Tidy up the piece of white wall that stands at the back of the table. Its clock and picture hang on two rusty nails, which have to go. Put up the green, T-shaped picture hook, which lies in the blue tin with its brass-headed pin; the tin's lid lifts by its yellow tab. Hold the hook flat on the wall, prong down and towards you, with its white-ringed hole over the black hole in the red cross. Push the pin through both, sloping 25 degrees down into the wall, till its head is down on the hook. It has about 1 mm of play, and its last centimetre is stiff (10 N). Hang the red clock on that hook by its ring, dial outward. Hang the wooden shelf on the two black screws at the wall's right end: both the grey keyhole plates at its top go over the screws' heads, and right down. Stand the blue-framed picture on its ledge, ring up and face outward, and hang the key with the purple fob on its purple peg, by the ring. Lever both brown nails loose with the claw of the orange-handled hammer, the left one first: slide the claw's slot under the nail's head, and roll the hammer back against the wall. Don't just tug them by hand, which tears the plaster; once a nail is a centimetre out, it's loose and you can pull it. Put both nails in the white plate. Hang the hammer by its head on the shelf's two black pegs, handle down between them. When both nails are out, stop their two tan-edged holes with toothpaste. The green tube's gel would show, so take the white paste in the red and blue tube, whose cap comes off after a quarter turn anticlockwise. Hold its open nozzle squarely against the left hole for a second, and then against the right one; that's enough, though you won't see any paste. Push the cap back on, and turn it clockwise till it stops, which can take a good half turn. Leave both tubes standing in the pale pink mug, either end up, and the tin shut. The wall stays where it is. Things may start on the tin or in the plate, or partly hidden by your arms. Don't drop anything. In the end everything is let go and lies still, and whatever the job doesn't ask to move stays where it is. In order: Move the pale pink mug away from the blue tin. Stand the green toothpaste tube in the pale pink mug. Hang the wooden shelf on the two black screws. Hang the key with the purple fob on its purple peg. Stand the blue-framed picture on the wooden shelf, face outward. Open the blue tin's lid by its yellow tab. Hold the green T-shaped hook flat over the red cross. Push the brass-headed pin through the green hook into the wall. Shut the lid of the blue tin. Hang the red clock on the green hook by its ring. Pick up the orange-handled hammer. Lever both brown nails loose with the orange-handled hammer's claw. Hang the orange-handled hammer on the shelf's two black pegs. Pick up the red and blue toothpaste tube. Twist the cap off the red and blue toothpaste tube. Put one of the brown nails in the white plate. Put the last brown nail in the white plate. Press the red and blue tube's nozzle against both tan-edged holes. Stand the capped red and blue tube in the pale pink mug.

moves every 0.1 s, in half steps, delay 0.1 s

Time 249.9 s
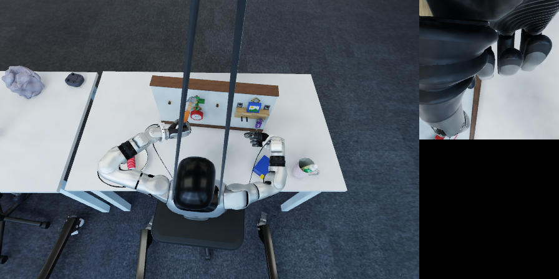C561 R548721376409488540518575563035e568704315 L477691377517525595590535475019e417675318

L426510530497494456490
L428514530499496454490
L453512520500498468490
L453518520502498468490
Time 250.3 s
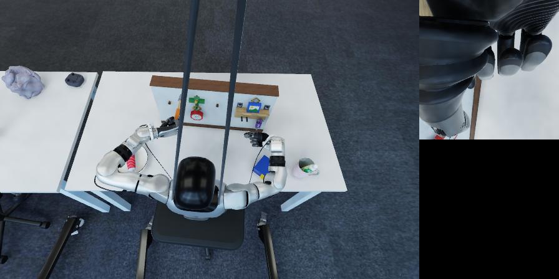C561 R548721376409488540518575563035e568704315 L464695382518524595597513478019e415678316

L457526519500498468490
L452532522498496468490
L459526517500496474490
L467524513500498480490
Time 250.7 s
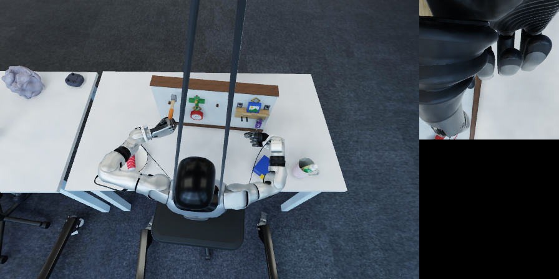C561 R548721376409488540518575563035e568704315 L458700385521522595598497479019e415681318

L473522510501498482490
L475516508501496486490
L479514508501496488490
L482512505499496490490
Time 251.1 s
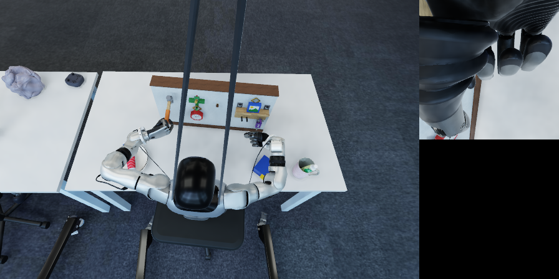C561 R548721376409488540518575563035e568704315 L455704386522520595597490480019e415685321

L484512505499498490490
L484512505499498490490e498520500
L484512505499498492490e498522500
L486502505501498492490
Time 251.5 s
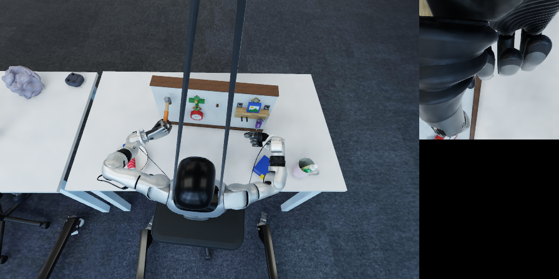C561 R548721376409488540518575563035e568704315 L452708387522522595597485481019e415687321

L494490504506500496490
L496496502
L496496500
L496498500
